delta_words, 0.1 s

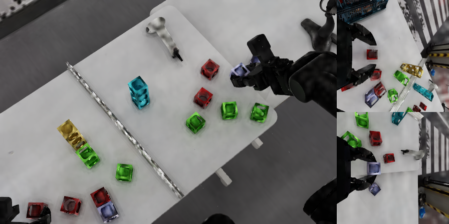R 239 1107 566, -34 82 45, 80 0 60, 44. L -391 1093 125, 1 82 57, 100 0 -3, 73. Camera 1167, 0 93 36, 100 0 0

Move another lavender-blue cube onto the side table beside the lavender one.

R right 34 down 5 cw 7 close 44 L right 0 tipaway 0 open 1
